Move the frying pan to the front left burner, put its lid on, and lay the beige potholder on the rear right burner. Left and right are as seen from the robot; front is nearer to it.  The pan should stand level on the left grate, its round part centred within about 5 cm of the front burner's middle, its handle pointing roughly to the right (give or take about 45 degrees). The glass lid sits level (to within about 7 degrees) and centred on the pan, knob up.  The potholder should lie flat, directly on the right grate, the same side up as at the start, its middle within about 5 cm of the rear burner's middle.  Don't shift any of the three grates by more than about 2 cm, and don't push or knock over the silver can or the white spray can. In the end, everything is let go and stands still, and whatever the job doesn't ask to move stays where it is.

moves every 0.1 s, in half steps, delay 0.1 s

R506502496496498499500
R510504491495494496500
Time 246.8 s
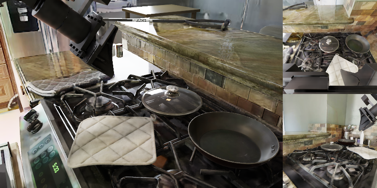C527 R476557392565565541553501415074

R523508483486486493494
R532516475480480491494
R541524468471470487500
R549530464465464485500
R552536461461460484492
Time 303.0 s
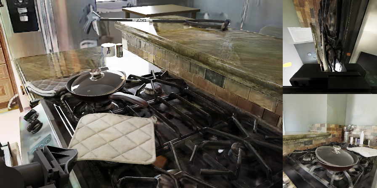C527 R462594358574529560475596484017

R546392455516496474490
R554404456518496474486
R557416459520494480488
R541430474524490487489
R546436489520488490491
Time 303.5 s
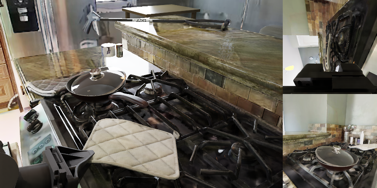C527 R475585347583523551482597485010

R558438499517486487491
R555440507517484489492
R558448521517484493493
R569454527512486496493
R582454527508488494493
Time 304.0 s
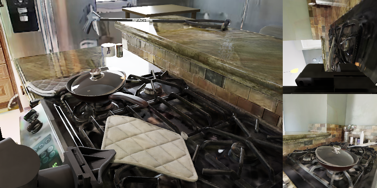C527 R486582345584519551484598491008

R588452527505490491494
R585454530505490491494
R576456538508486494494
R545458535509480493494
R548452538506478489494
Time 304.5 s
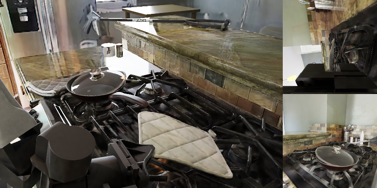C527 R506581348587521545481598491007

R557450542507478487494
R574444550505476487494
R549446547507474487494
R550450556507472487494
R559460574508470490493
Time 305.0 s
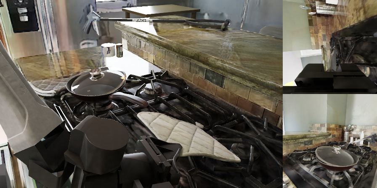C527 R518579345590521539481598491009

R573462587508468490492
R574470609509462493491
R567478628512454496491
R561482645516448497491
R526482654518440498490
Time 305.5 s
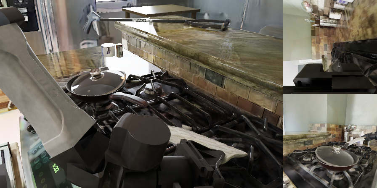C527 R540578338596519522483598487011

R492482661519434500490
R470484663521430501490
R463486663521428501490
R461488662521428501490
R461488664521426501490
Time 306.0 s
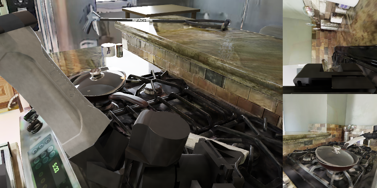C527 R544578337597519518483598488011

R461488664521426501490
R459488664521426501490
R459488664521426501490
R459488664521426501490
R459488664521424501490
R459488664521424501490
R459488664521424501490
R500500500500500500490
hold
R497498516502492501490
R496482530506482496492
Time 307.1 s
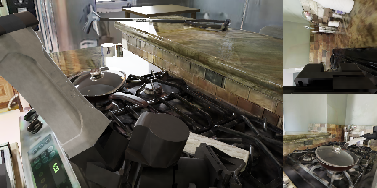C527 R544581334597523509479597487009

R495474538507476492493
R494474540507474492493
R492474540507474492493
R492474540507474492493
R492476540506474494493
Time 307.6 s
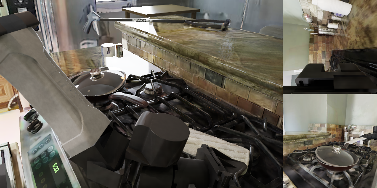C527 R545580334597521508480597487008

R491482537506474496493
R492484535506476496493
R492484533504478495493
R494486528503480497493
R495492521501484498493
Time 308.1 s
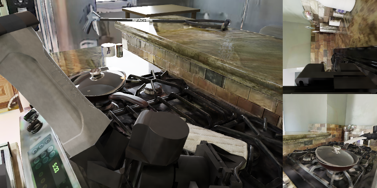C527 R545578337597519514482598488008

R494498517500488500493
R494504511501494503493
R496506505
R497504501
hold
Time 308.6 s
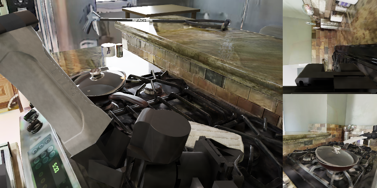C527 R544578339596519519483598488008

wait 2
R501496496
R502492494
R503486492
R505476491
R508468490498500495493
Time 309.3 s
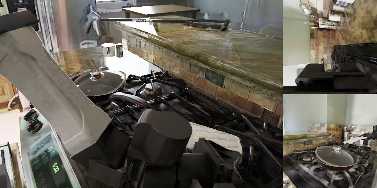C527 R544579339596521519480597489008

R506466489496500492493
R506464489496500492493
R504464489498500495493
R504464489498500495493
R505458487496500492493
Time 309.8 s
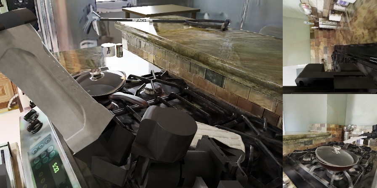C527 R545577339595522520480597489008

R503456484496502492493
R503456484496502492493
R503454484496502492493
R504448482497502490493
R502448484497502490493
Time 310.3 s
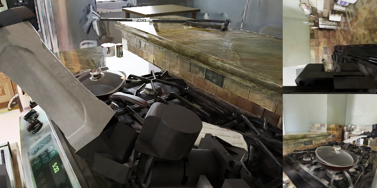C527 R546576338595523520479597489008

R502446484497502490493
R502446484497502490493
R501442485495500490493
R501444485496500488493
R498450489496500488493
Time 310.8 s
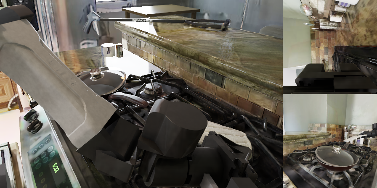C527 R546574337595523520478597489008

R497454490497502490493
R497454490497502490493
R497454490495502490493
R499458491497502490493
R500468494496502492493
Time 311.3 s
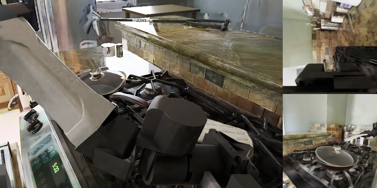C527 R546572336596522520480597489008

R501484498
R500498500
hold
hold
hold
hold
hold
R501504498
R501504498
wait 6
R500494500
R500484500
R500464500
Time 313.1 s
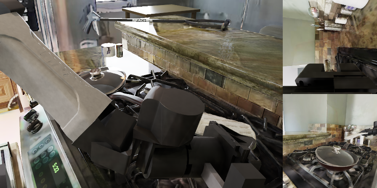C527 R546568336596520519483598488008

R501438498
R503414499498500493493
R503402499499500491493
R501416498499500491493
R499438497500500494493
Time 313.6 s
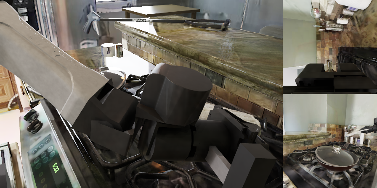C527 R547559336596521519481597488008

R498464499
R498482499
R498486499
R498484499
R498484499
R498484499
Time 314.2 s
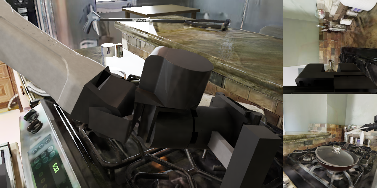C527 R547555336596520519482598488008

R498484499
R498486499
R498488499
R500496500
hold
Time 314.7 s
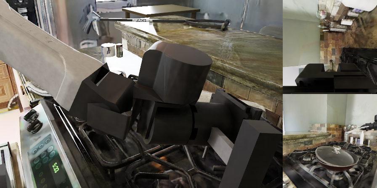C527 R547553335596519519483598488008

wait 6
R508510507500504500493
R515518512500508500493
R533536520503520499493
R550562533506532502493
R542576532507526509493
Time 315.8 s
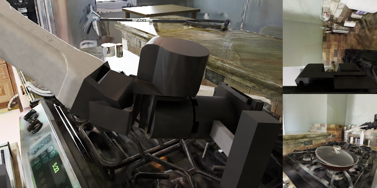C527 R550548337599510513491599488008

R546614527511532517493
R553630517511540517493
R548624509508538518493
R550624522508540518493
R555612524508542513493
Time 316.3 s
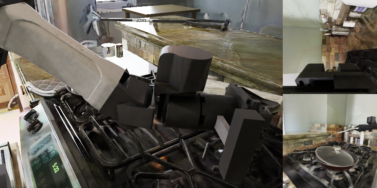C527 R558556344599511499489599494008

R549596517507540511493
R551588518506538508493
R550572514506538502493
R540554506504532501493
R527568503503524503493
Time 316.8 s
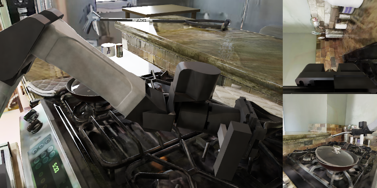C527 R567568351597514481485599500008

R517574500502518505493
R513576498500514506493
R509580503500510506493
R506572508500506506493
R503570510500504506493
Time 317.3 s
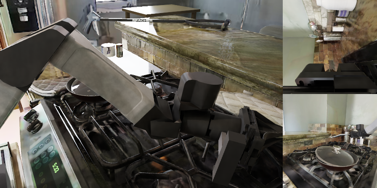C527 R570574350595513472487599502008

R503570510499504508493
R501574509499504508493
R500570511499502510493
R499570510499502510493
R498572512499502510493
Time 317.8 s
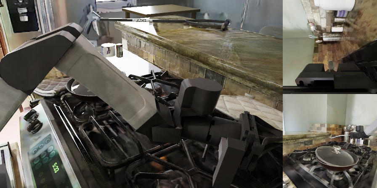C527 R571576350595512472488599503008

R498574512499502510493
R496574511498502512493
R496570511498502512493
R496566511499502510493
R496566511499502510493
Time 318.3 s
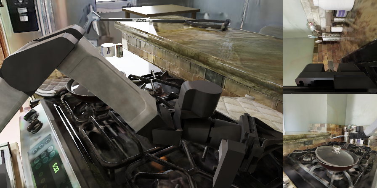C527 R571577350595512472488599503008

R496566511499502510493
R494562511500502513493
R494544504499500508493
R494522498
R497508497
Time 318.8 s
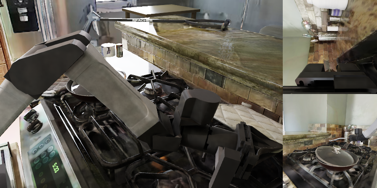C527 R571585351595516471484599502008

R499502497
hold
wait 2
R499504497502500507514
R499508497502500511500
R499514497506500519510
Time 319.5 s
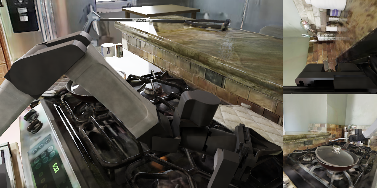C527 R570587351594519471481598502016

R503504499509500522494
R506490500513500524510
R508482503510500525509
R505486504512498526514
R502494505513498528510
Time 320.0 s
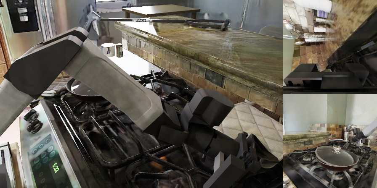C527 R569595351586541471459591509028

R501496509512496526506
R499506510511494523500
R498500512508494513500
R496496511506494506500
R480490514506494502500
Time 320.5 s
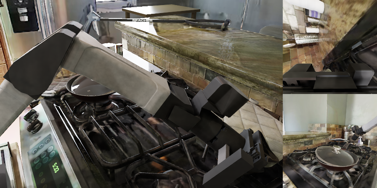C527 R568596351578556472446583514036

R465482520504494501500
R447472524503494503500
R438460525501492504500
R439438529501492503500
R442412532500492500500
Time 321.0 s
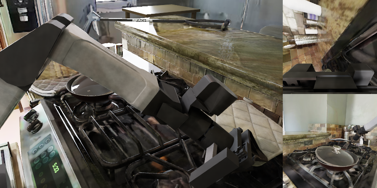C527 R561595352576558473444581516035

R456402529499494496500
R467404527501494492500
R481426517501496492500
R486450510
R491462507
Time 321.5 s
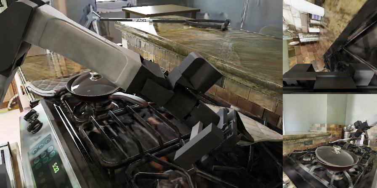C527 R554585355577559474443581515036

R491464507
R493462508
R495462507500498494500
R497468508
R499484504
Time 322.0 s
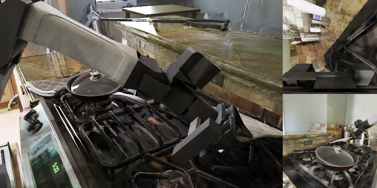C527 R553581356578558475444582515036

hold
R500506500
R500506500
R500506500
R500506500
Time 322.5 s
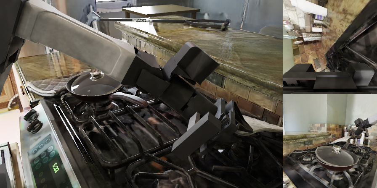C527 R553580356578557475445582515036

R500506500
R500506500
R500506500
R500506500
R500506500
R500506500
R500506500
R500506500
R500504500
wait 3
R498502499497496501500
R496502499493490502500
R488500498486480504500
R483496494480470503500
R479486495474460501500
R478472490471456498500
R476458489468454495500
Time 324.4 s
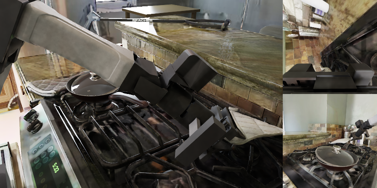C527 R549586356578560482439579495036

R477454492469452493500
R477458494468452495496
R475464493467452497500
R473468493467450497500
R471472492466450499500
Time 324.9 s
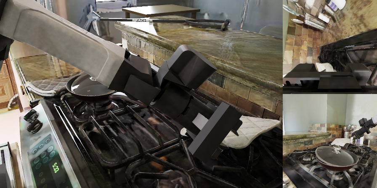C527 R546582355581558493444576466031

R469472491465450498500
R471468492465450496500
R475462493466450494500
R478456490467450492500
R482452490468452489500
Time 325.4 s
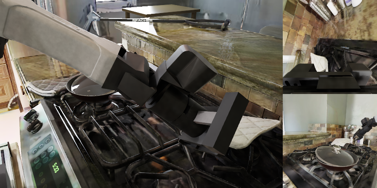C527 R538586354577564508455561435032

R489444488467450486500
R491442488467450484500
R494442487466450483500
R492448487467450484500
R493452485467452484500
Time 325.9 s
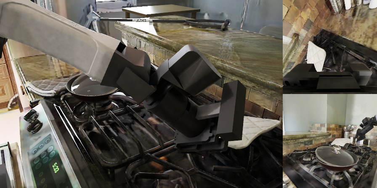C527 R533586354571568518475549416032

R495454483467452484500
R495456483467452484500
R498458482467450484500
R496464482467452486500
R498468480467452486500
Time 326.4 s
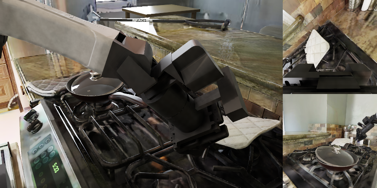C527 R527585353564572527503533406032

R498474480467452486500
R500478481467452486500
R500482481470456489500
R505482485476464489500
R509484486478468490500
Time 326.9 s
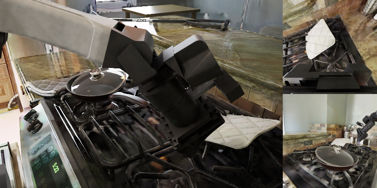C527 R523585351556577531530516406032

R507488487477468492500
R507490487479472493500
R510492489482476491500
R512492491486480493500
R513492494489486494500
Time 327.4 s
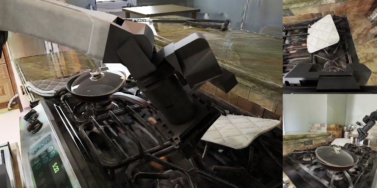C527 R520584349551580531546505411032

R517490495494490494500
R518488498496494494500
R518488498498498495500
R517490500
R517490500
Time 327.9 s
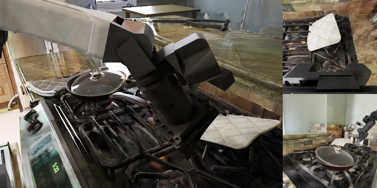C527 R520584348551580531550502413032

R513492498
R509496499
R504498499
hold
hold
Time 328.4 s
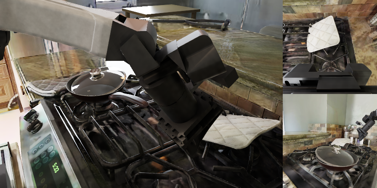C527 R522583348552580531550501414032

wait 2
R502500501502502501500
R503500503508504501500
R507500511518510502500
R508500518530516504500
R513498524540522506500
R511496527546524508500
R510496525550526509507
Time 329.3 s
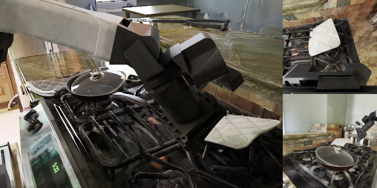C527 R525584352553576538544513411032

R510496525552528510507
R505498527553528512506
R498508529555526518500
R492518529557526520500
R490524528558526523500
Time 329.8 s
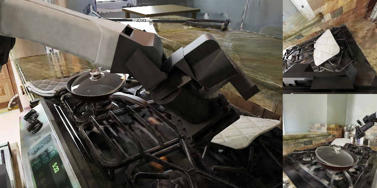C527 R530580356561564547532535412040

R488524528557526525505
R488522528557524525505
R489524526557524525500
R488528523556524526500
R487532519556524528500
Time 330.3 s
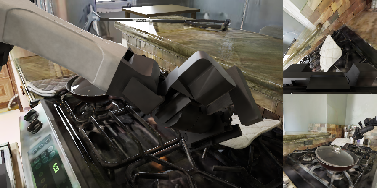C527 R533581361567550555519560422045

R486532514552522527500
R484532509544518526500
R485530507540516525500
R487530506539516522500
R486530504535514521500
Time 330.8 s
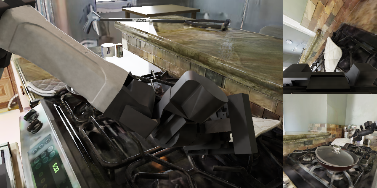C527 R536582365571539558508578438045

R484532503532512522500
R483530500529510521500
R482526498521508518500
R480524495515504516500
R481524493511502512500
